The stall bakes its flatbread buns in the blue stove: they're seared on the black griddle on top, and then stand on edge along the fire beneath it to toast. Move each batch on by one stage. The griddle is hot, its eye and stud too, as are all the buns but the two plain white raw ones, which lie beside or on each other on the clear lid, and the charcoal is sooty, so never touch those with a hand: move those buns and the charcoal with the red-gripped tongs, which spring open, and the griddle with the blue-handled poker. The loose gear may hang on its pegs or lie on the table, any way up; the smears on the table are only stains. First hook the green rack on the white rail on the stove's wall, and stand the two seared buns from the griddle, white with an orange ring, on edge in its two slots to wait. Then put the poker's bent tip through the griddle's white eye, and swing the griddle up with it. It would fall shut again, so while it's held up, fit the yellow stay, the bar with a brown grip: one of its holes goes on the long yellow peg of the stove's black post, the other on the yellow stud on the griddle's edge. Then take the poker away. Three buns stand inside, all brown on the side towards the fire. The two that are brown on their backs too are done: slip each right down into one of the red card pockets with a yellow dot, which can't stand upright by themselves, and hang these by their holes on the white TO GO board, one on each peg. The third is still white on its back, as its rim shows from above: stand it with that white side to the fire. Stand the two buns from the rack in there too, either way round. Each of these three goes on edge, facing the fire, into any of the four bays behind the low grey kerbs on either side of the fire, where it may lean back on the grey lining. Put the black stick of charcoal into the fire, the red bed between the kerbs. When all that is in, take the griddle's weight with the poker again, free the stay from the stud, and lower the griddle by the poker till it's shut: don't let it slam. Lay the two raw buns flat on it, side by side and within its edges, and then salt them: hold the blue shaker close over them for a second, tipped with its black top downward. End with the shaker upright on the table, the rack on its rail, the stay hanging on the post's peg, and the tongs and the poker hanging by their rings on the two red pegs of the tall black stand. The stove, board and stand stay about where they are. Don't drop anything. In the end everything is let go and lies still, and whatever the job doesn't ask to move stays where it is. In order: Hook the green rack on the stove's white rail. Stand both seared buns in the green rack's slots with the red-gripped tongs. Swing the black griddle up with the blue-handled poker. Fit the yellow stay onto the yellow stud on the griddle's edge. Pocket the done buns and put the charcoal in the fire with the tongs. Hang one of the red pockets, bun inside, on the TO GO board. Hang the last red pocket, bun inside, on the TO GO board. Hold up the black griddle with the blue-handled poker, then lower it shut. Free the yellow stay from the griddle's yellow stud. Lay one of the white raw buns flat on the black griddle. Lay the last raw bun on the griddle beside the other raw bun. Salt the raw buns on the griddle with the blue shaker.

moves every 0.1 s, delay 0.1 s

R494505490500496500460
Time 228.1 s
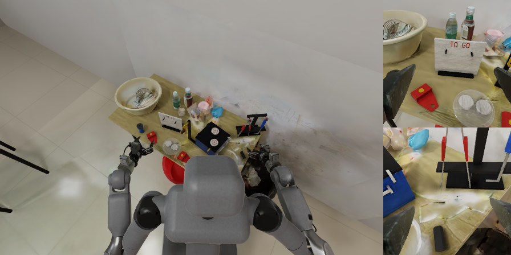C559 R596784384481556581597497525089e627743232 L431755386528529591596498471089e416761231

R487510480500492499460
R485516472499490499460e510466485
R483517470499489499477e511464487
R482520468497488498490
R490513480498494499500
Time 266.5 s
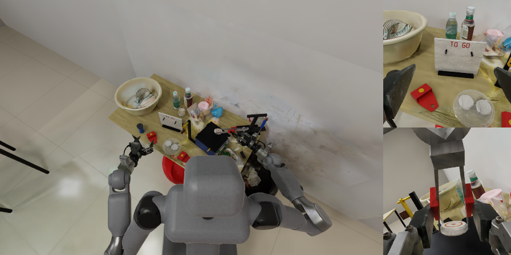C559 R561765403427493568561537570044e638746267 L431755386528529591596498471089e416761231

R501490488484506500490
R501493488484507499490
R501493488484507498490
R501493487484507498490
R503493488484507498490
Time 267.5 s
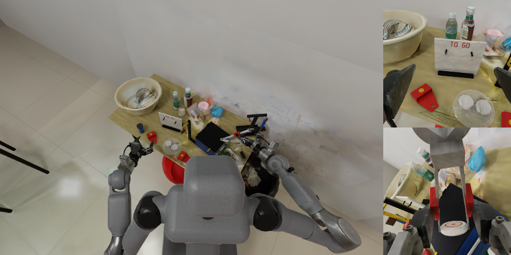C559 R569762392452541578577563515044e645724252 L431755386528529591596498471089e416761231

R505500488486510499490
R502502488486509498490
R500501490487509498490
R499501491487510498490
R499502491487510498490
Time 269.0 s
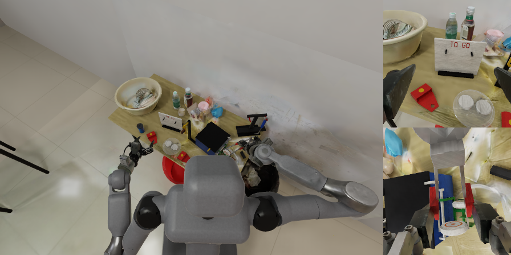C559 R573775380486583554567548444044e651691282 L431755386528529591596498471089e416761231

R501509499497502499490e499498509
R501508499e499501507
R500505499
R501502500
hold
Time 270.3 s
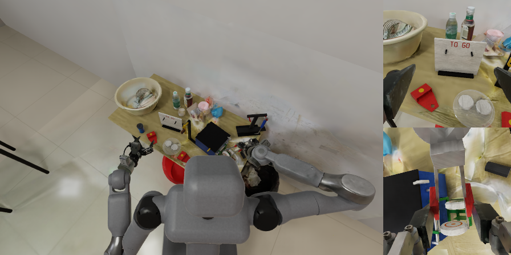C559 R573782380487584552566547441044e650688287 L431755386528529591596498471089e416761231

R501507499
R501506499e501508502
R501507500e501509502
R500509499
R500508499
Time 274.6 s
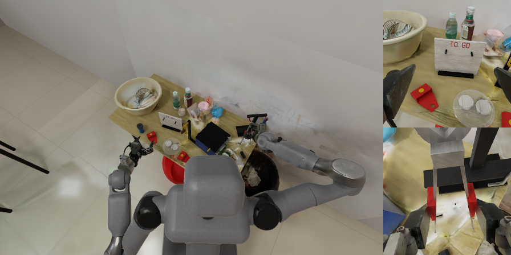C559 R593787408497581558600500506052e646683300 L431755386528529591596498471089e416761231

R502502502
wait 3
R501500501
R500499501501499499500
R500500505
R499501508
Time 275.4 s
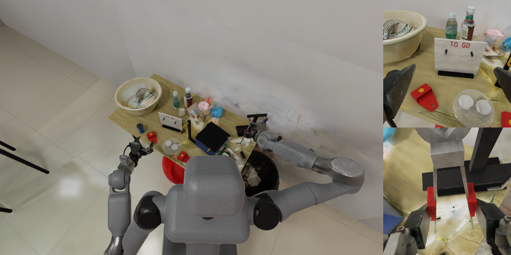C559 R593787409497581559600499507052e645683302 L431755386528529591596498471089e416761231

R499502510
R499502511501500500500
R499504511503500500500
R499505510504501501500
R499504505
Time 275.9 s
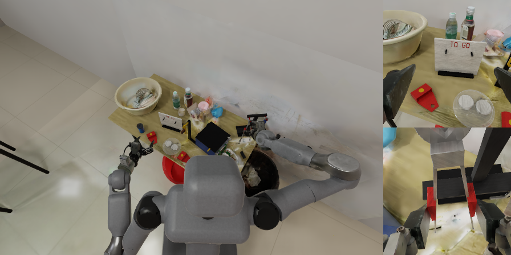C559 R593789414497579561600499507052e644682306 L431755386528529591596498471089e416761231

R500502505503500500500
R499500508505500500500
R499502505504500500500
R499503505504499500500
R499503506504499501500
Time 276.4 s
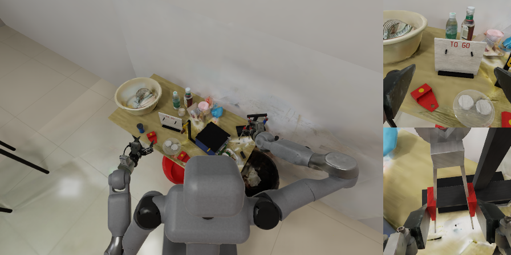C559 R593789417497575566600498507052e644683307 L431755386528529591596498471089e416761231

R499504505504500501500
R501503503
R501502500
hold
hold
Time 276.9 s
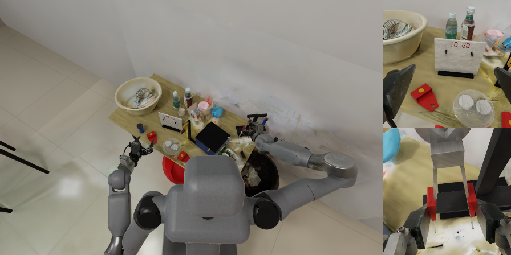C559 R592790419496572569600499507052e644684308 L431755386528529591596498471089e416761231

hold
R501500500500500500519
R500500500500500500519
R500500500500500500514
R500500500500500500505
hold
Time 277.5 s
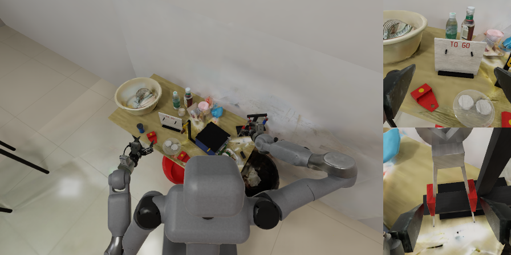C559 R592790419496572570600499507069e644684308 L431755386528529591596498471089e416761231

hold
hold
R501497497
R501494494
R501491490
R501489488
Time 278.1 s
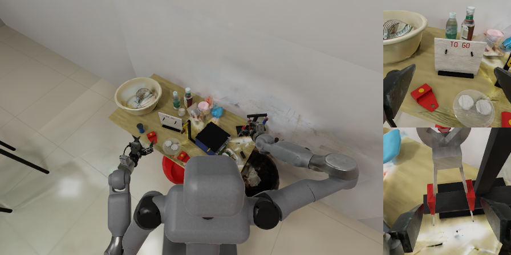C559 R593788418496572570600499508070e645684305 L431755386528529591596498471089e416761231

R507486486500501500500
R513484485501502501500
R524487493503502502500
R532492501503501502500
R537496505503502501500
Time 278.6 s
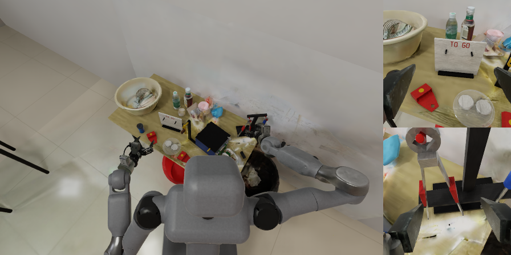C559 R599782413495570571600499507070e649688292 L431755386528529591596498471089e416761231

R537495507503502501500
R532496505501500501500
R528496506
R522496505501500500500
R516497504
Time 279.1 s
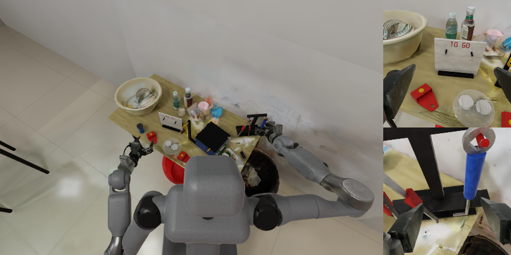C559 R614780415495568573600500507070e651694282 L431755386528529591596498471089e416761231

R512501505
R508503506
R505505506500499500500
R503506504
R505506504
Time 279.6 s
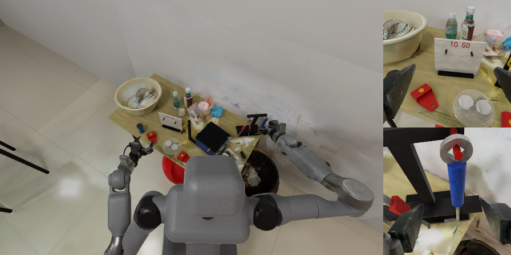C559 R618780418494567574600500508070e651693283 L431755386528529591596498471089e416761231

R504506504500499499500
R504506504
R502504502
R501502500
hold
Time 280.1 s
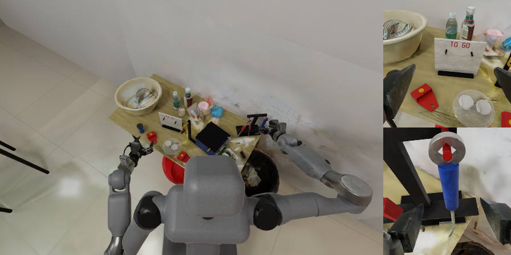C559 R620782420494567574600499509070e650692286 L431755386528529591596498471089e416761231

hold
R499506505500501501473
R499510509500502501473
R499512509499501499479
R500508505499501499492
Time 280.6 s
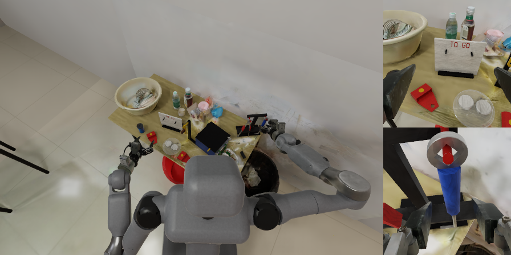C559 R620784422494567574600500508047e650690289 L431755386528529591596498471089e416761231

R500506504
R500505505
R500505506
R499505506
R499505506
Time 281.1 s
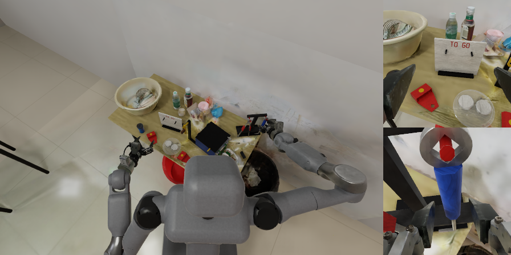C559 R620787425496567574600499507043e648688295 L431755386528529591596498471089e416761231

R499505506
R499503504
R499501502
hold
hold
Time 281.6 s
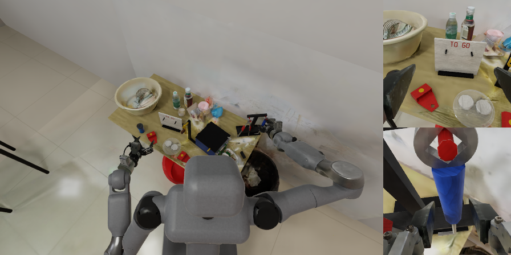C559 R620789426496568574600499507043e647687298 L431755386528529591596498471089e416761231

hold
R499499501500500500465
R499499500500500500465
R500500500500500500474
R500500500500500500491
R500500500500500500491
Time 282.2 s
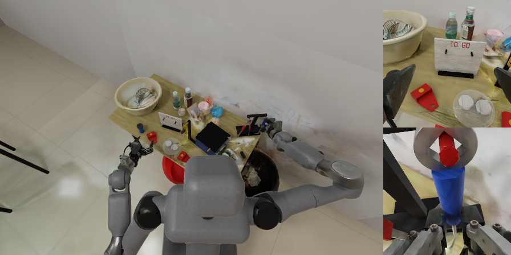C559 R620788427496567574600499507018e647687298 L431755386528529591596498471089e416761231

R500500500500500500491
R500499493496499500490
R501497486492499500490
R501495483491500500490
R501494484491500500490
R501492485493500499490
R502491485495500499490
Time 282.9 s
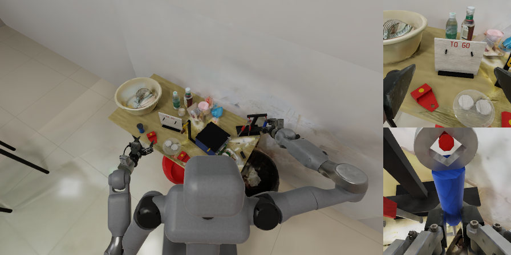C559 R620787420495577563600499508018e648687294 L431755386528529591596498471089e416761231

R496491481498497500490
R492490478500495500490
R479490482500491501490
R468487489500488501490
R468487493500489500490
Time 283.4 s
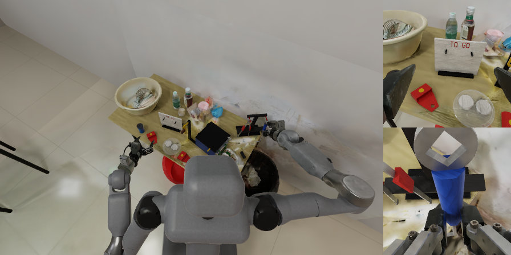C559 R615783411490580560598499518018e650690285 L431755386528529591596498471089e416761231

R468487496500489500490e498488505
R465488497500487500490e496481510
R465487498501487499490
R465489497500487499490
R464490496500486499490e492477516
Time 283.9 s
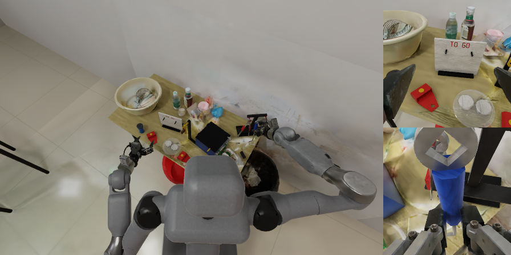C559 R597777409477580556592499539018e649684288 L431755386528529591596498471089e416761231

R466489498500487499490e491474517
R468491500500487499490
R466491505500486500490
R471493506500488500490e484474526
R475495511500489499490e481475528
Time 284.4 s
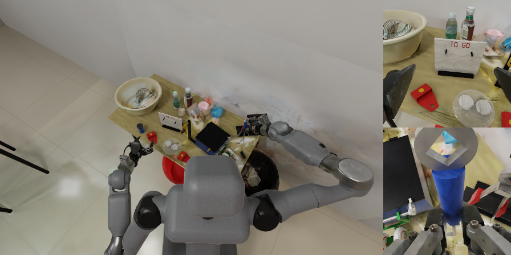C559 R579772409464579549580500560018e644674298 L431755386528529591596498471089e416761231

R479499511500490499490
R482499513500492500490
R485500510500494500490
R490499508501496500490
R491501503500497500490
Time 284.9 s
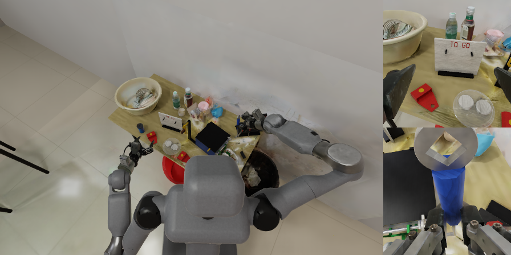C559 R569771414457579543571500571018e637667309 L431755386528529591596498471089e416761231

R491503500500498500490e493494508
R491502499500498500490e493494507
R494503498
R493503499500498500490
R492503499
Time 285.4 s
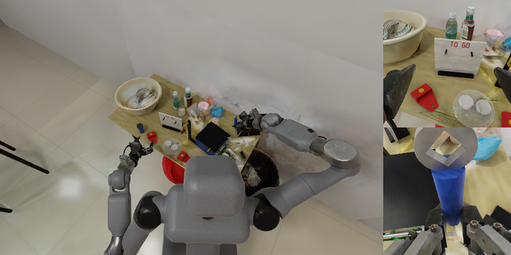C559 R565771415455579542568500573018e635665313 L431755386528529591596498471089e416761231

R492502499500498500490
R495501500
R498501500
hold
hold
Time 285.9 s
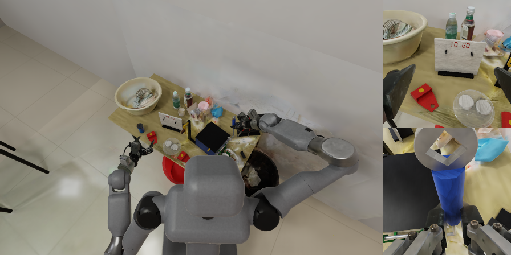C559 R563772414454579541567500574018e634665314 L431755386528529591596498471089e416761231

hold
R495500495
R490500490
R488498487
R490496488
R494490494
R497486498501500501490
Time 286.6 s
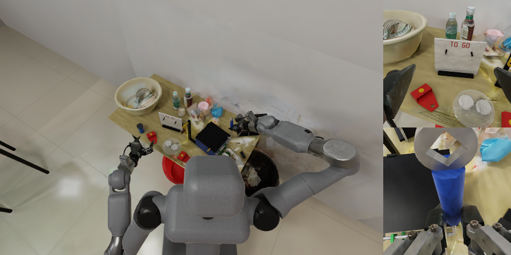C559 R559772410455579541567500575018e635664313 L431755386528529591596498471089e416761231

R499484501
R500483500502500501490
R498473502502500502490
R496463504502501503490
R492457509503501504490
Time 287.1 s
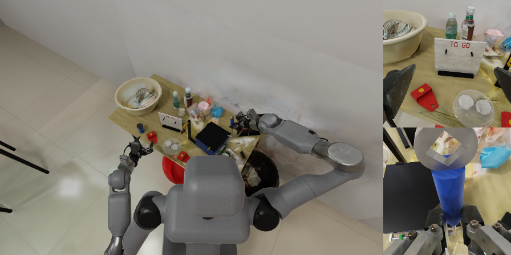C559 R558763410453578542567500575018e636663309 L431755386528529591596498471089e416761231

R489455511504500504490
R486456514504500503490e492484497
R484457516504500503490e488480501
R481461519504500503490
R480464521504500503490
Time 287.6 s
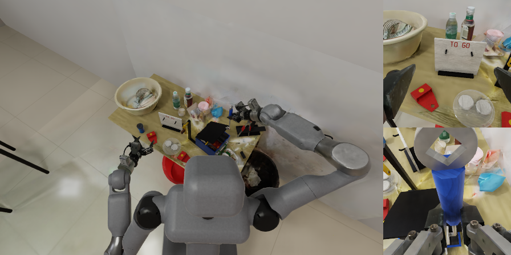C559 R552743416449573546567501574018e633657307 L431755386528529591596498471089e416761231

R476467523504500503490
R474471524504500503490
R477479521503500502490e481487515
R482486517502500502490e483488513
R487491513
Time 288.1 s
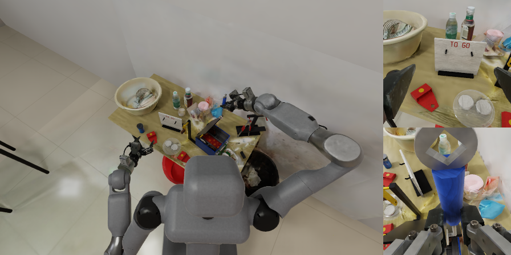C559 R540729426445567550567500574018e626651313 L431755386528529591596498471089e416761231

R491494510501500501490
R493496507
R494497506
R494497506
R494498506501500501490
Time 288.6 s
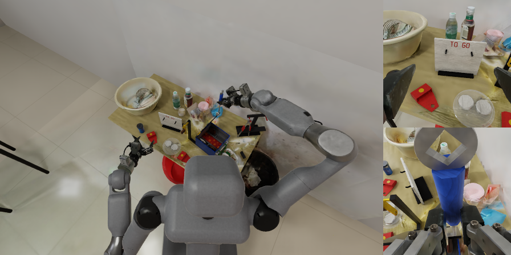C559 R536727430444566550567500574018e622649317 L431755386528529591596498471089e416761231

R494498505
R495498505e493495503
R495498505e492495504
R497499504
R499500502
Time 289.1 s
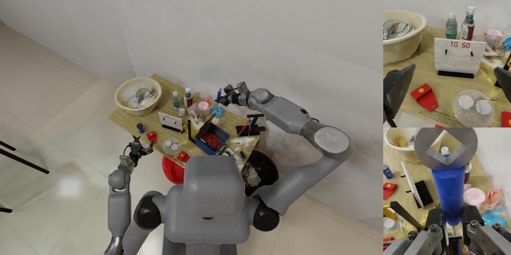C559 R533726433444565551567500575018e619648319 L431755386528529591596498471089e416761231

R500500501
hold
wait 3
L510506505503503498460
L520513509506506497460
L526521510507507495460e501501500
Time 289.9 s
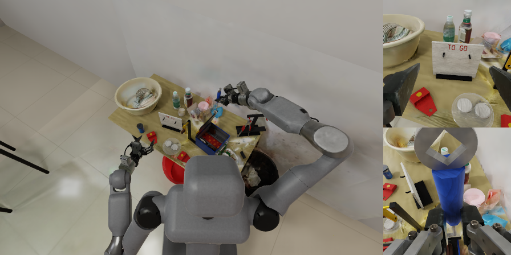C559 R533726433444565551567500575018e619648319 L433755387531525592595498468070e416762232

L529521511508508494476e501503504
L527522510507508495488
L529518509508508495500
L532515507509508494500
L531514506508507494500
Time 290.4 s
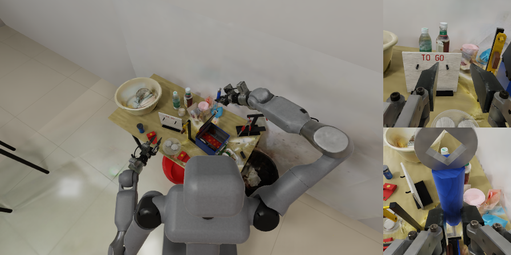C559 R533726433444565551567500575018e619648319 L448763391546507589589496454037e418765235

L529515507508507495500
L531516507509508495500
L529518507508508495500
L526520508508507495500
L523519509508506496500
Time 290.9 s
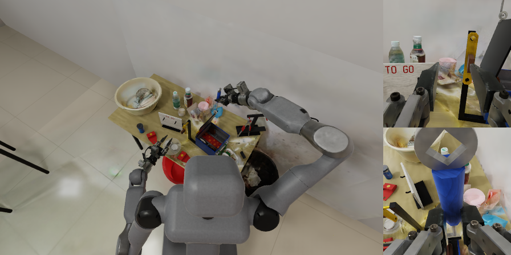C559 R533726433444565551567500574018e619648319 L464769394557488581581497442037e423772242

L520518508506505496500
L515514506504504497500
L510510504502503498500
L509506505503502498500
L509504505503502498500
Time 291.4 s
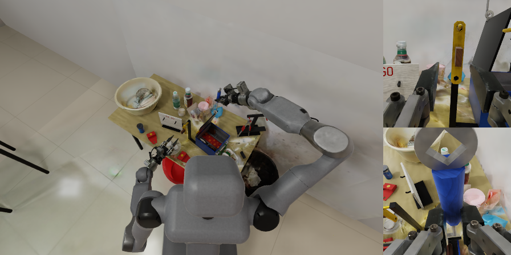C559 R533726433444565551567500574018e619648319 L472775397562477575577499436037e427777251

L508504505502502498500
L506503505502502499500
L507503504502502499500
L507503504502502499500
L507503504502501498500
